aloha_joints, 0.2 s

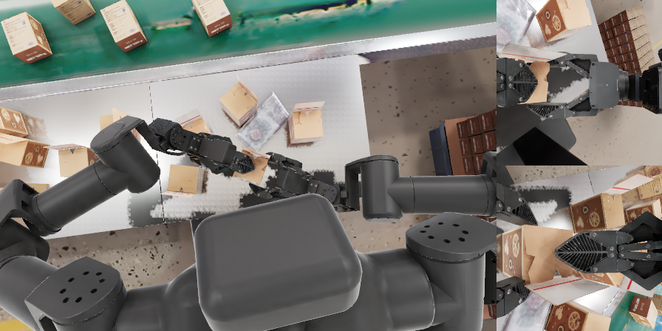R joints -24 -66 84 -141 -40 26 -21, 203 -16 74, 34 66 -67, 89 -46 0, 69. L joints -34 55 -64 -132 10 28 -59, 212 7 130, -31 -64 -71, -89 45 -1, 0. Camera 159 6 994, 6 0 -100, -13 -99 -1
[-0.592, 0.963, -1.125, -2.299, 0.170, 0.495, -1.033, 0.00, -0.415, -1.148, 1.464, -2.464, -0.692, 0.453, -0.372, 0.64]

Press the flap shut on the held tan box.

[-0.588, 0.951, -1.137, -2.271, 0.157, 0.475, -1.031, 0.00, -0.415, -1.148, 1.464, -2.464, -0.692, 0.453, -0.372, 0.59]
